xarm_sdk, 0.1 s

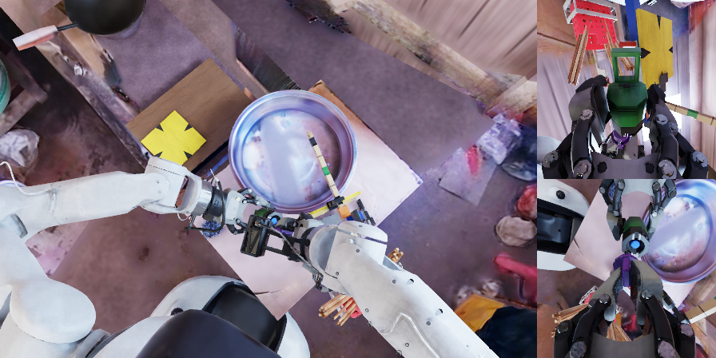R 334 16 313, 2 47 -88, 95 27 17, 8. L 348 70 220, 26 -84 -48, 96 22 15, 43. Camera 236 -1 1176, 19 12 -97, 51 -86 0
right.set_servo_cartesian([334.1, 16.2, 313.2, 169.3, -26.3, 110.4])
right.set_gripper_position(55)
left.set_servo_cartesian([348.3, 70.4, 219.7, 162.9, 60.0, 87.8])
left.set_gripper_position(307)

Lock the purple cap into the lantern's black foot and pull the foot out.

right.set_servo_cartesian([339.1, 21.0, 308.9, 169.6, -26.9, 108.8])
right.set_gripper_position(0)
left.set_servo_cartesian([348.3, 70.5, 219.7, 162.9, 60.0, 87.7])
left.set_gripper_position(0)
